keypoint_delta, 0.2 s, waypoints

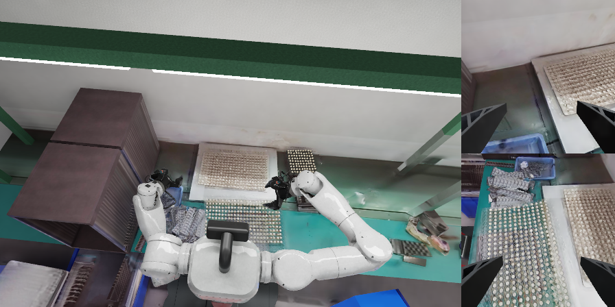R 209 1153 511, -60 79 13, 18 -3 98, 89. L -261 1208 652, 28 59 76, 94 0 -35, 90. Camera 1457, 2 84 54, 100 -3 0

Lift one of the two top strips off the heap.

R413471516555516457493520459
